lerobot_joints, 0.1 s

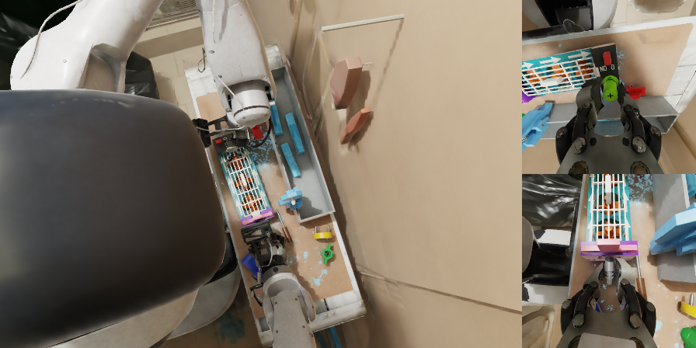R joints -13 -45 -37 -105 -47 -10 -4, 229 -14 31, -5 79 -61, 100 7 1, 15. L joints -30 -54 65 -121 119 -35 18, 225 235 81, -18 1 -98, 6 100 0, 24. Camera 216 -62 1056, 5 18 -98, 97 -25 0
{"right_j1.pos": -13.4, "right_j2.pos": -45.0, "right_j3.pos": -36.8, "right_j4.pos": -104.6, "right_j5.pos": -46.7, "right_j6.pos": -9.8, "right_j7.pos": -3.6, "right_grip.pos": 13, "left_j1.pos": -29.7, "left_j2.pos": -53.9, "left_j3.pos": 64.8, "left_j4.pos": -121.2, "left_j5.pos": 119.0, "left_j6.pos": -34.6, "left_j7.pos": 18.2, "left_grip.pos": 20}

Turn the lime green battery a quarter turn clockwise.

{"right_j1.pos": -13.4, "right_j2.pos": -45.0, "right_j3.pos": -36.8, "right_j4.pos": -104.6, "right_j5.pos": -46.7, "right_j6.pos": -9.8, "right_j7.pos": -3.6, "right_grip.pos": 0, "left_j1.pos": -29.8, "left_j2.pos": -54.0, "left_j3.pos": 64.9, "left_j4.pos": -121.4, "left_j5.pos": 119.3, "left_j6.pos": -34.5, "left_j7.pos": 18.0, "left_grip.pos": 0}
